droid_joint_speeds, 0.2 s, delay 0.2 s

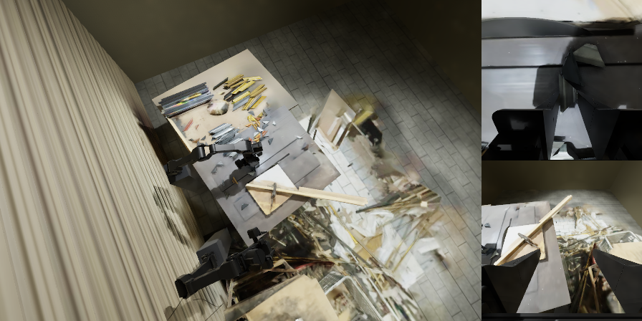R joints -1 70 75 -44 1 0, 356 -314 326, 77 -4 -64, -3 -100 2, 86. L joints -14 141 120 -60 17 66, 484 135 60, 8 -31 -95, -99 -16 -3, 25. Camera 296 -107 1340, 10 22 -97, 91 -42 0

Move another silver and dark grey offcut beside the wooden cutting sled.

[0.00, 0.00, 0.00, 0.00, 0.00, 0.00, 0.00, 0.04, -0.03, 0.01, -0.09, 0.02, 0.03, 0.77]
